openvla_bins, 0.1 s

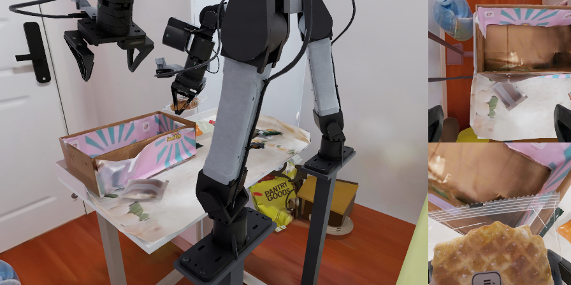R -88 -104 837, -34 85 39, 17 -35 92, 83. L -207 -145 588, -31 69 66, 68 -32 66, 98. Camera 401, -1 -92 -40

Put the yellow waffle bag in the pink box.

115 129 122 127 135 131 203 128 128 128 128 128 128 255
